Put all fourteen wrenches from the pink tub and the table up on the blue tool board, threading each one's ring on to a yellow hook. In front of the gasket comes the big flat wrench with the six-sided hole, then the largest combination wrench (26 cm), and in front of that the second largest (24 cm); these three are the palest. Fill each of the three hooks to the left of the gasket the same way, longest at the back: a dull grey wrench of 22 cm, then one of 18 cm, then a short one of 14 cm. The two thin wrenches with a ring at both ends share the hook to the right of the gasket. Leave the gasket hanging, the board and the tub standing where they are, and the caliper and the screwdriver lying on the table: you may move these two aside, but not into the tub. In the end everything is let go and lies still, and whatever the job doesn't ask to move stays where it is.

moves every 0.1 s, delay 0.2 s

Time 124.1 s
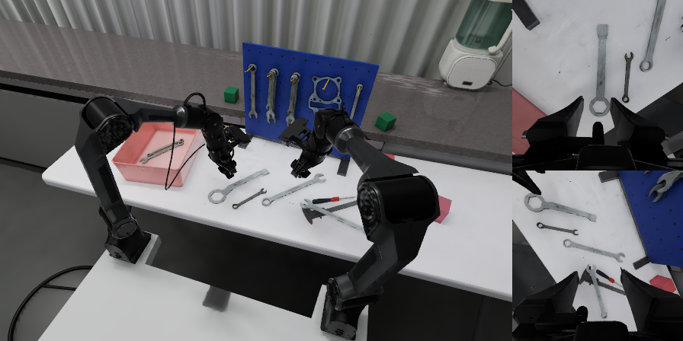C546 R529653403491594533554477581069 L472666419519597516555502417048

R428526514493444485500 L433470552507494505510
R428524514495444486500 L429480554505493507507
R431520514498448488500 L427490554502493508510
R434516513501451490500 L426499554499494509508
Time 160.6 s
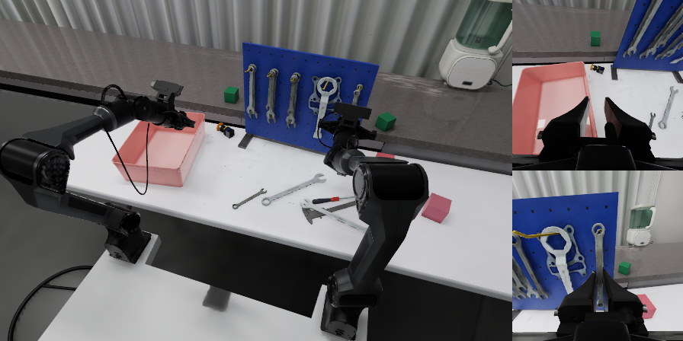C546 R569629435534508594594501466008 L437638436524571566594501465026

L494519493487496501500
L501517496490498499500
L503517497491499499500
L504517497491499499500
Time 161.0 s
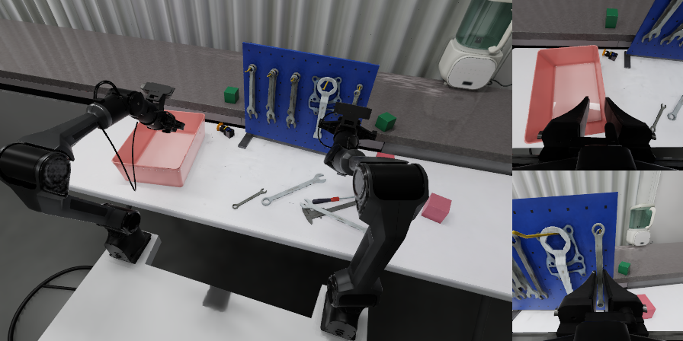C546 R570629435534508594594501466008 L432639434518576562595502470026

L504518497491499499500
L504516498492499499500
L504512498494499499500
L503507498496500499500
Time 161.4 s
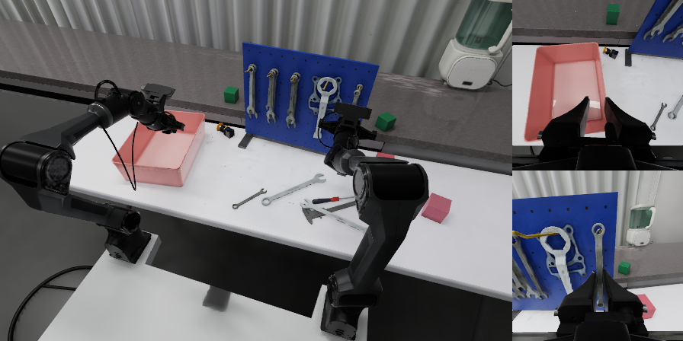C546 R570629435534508594594501466008 L432642433517579559596501470026

L502503499
L502501499
hold
hold
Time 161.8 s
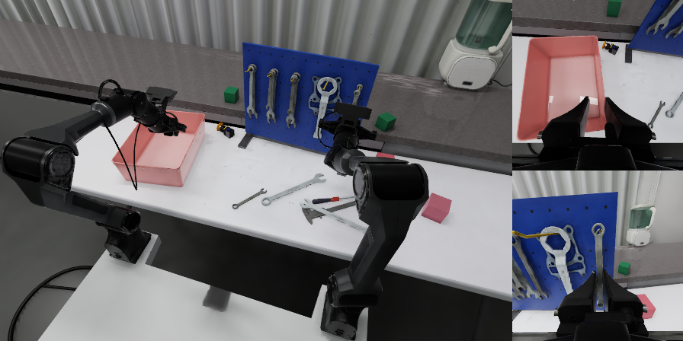C546 R570629435534508594594501466008 L433644433518581556596499471026

hold
R501500500
R503500501
R503500503501501500493
R503500505
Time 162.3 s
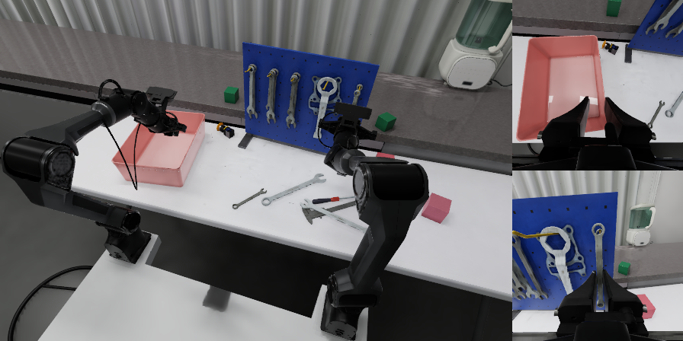C546 R570629435534508594594500466008 L433644433518581556596499471026

R503499507
R504497507
R504497507
R504499507501501500493
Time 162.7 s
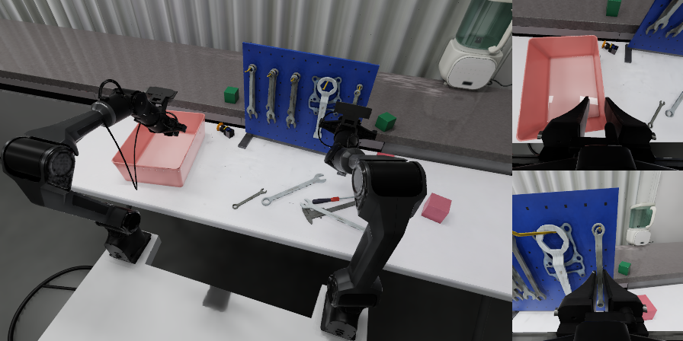C546 R571629437534508594594500465008 L433644433518581556596499471026

R504500507
R504500508
R504499510501502500493
R505498512
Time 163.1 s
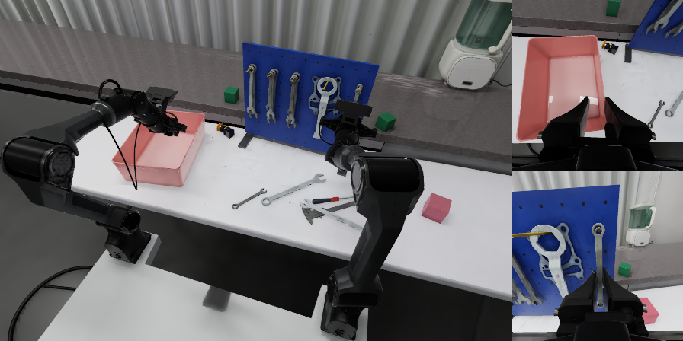C546 R572630439535508593594500465008 L433644433518581556596499471026

R505500511
R506501509
R504500505
R502498502
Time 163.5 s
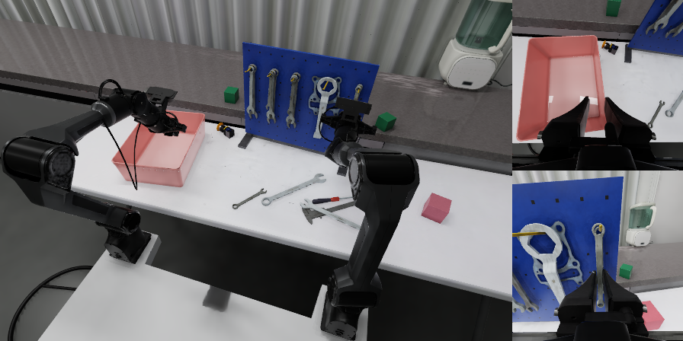C546 R573631443536507593593501464008 L433644433518581556596499471026

R500497500
R500497499
R500497499
R500497499
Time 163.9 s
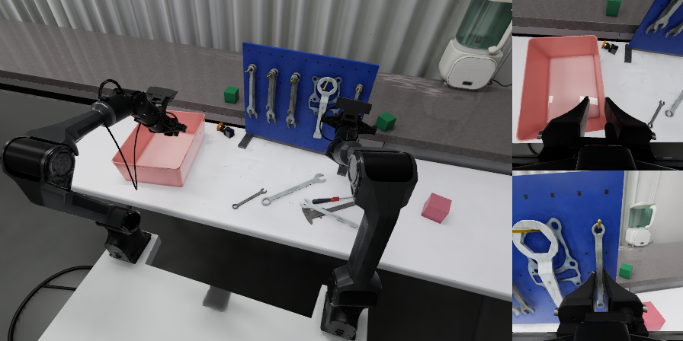C546 R574631444536507593593501463008 L433644433518581556596499471026

R500497499
R500497499
R500497499
R500497499
R500497499
R500498499
R500498499
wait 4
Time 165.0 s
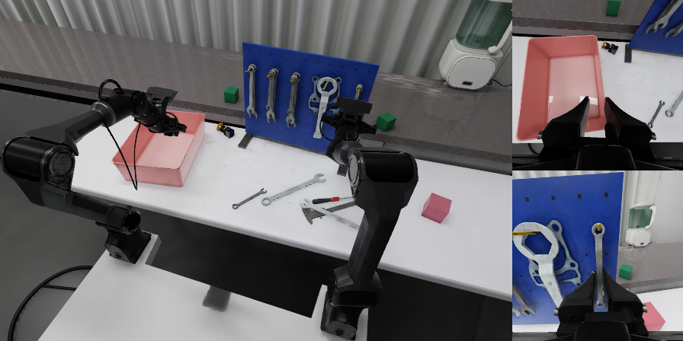C546 R574630444536507593593501463008 L433644433518581556596499471026

hold
R500501500500501500516
R500501500500501500516
R500501500500501500512
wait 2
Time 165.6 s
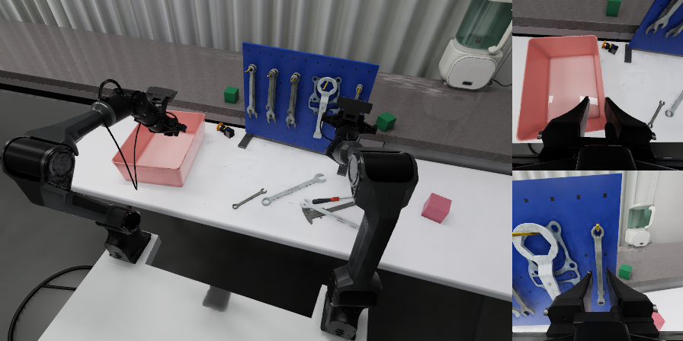C546 R574630444537507593593501463023 L433644433518581556596499471026

hold
R492504488498499500500
R484508475496497500500
R473512461488490492507
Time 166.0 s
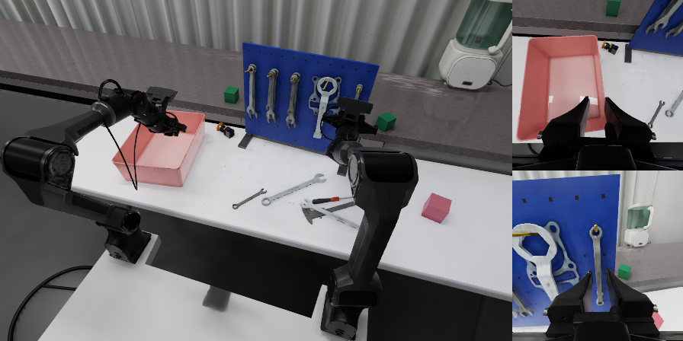C546 R574630443538507592593501462023 L433644433518581556596499471026

R466516454481484484507
R459522458473475475513
R455530465467470470510
R453538472464466467515
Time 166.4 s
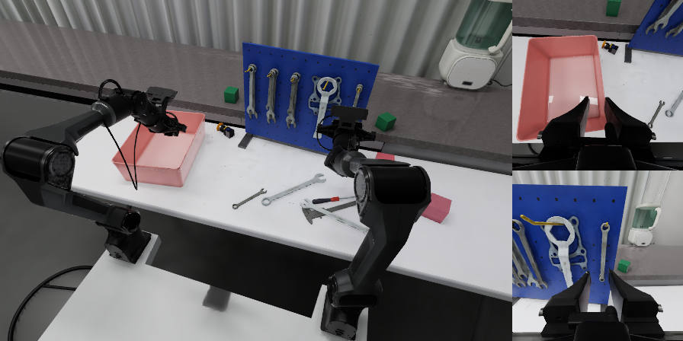C546 R565631429526516595596484476034 L433644433518581556596499471026

R454544475464464466510
R456547477465463466514
R459546479466462467509
R462544481467462468513
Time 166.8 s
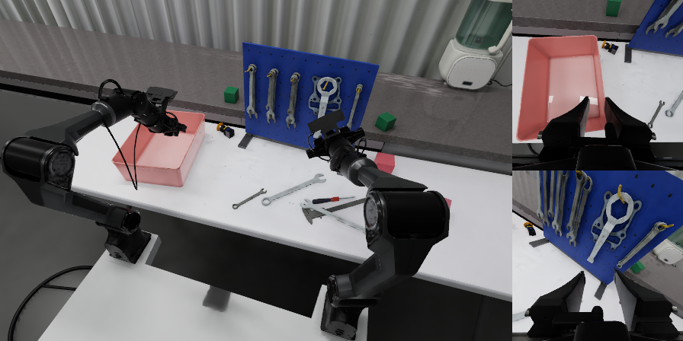C546 R550640421500544590582449525052 L433644433518581556596499471026

R462545482467460469509
R464550483467460471509
R467552482466459471505
R470553481466459472500
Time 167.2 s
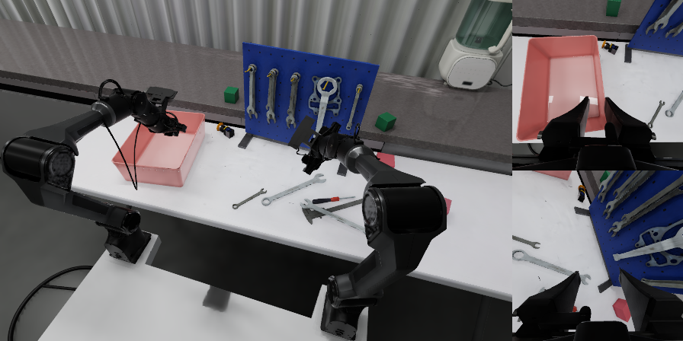C546 R538649417486571569539439569067 L433644433518581556596499471026

R472552480465459472500
R476552478465461474500
R479550476464463475500
R484543477469471481500
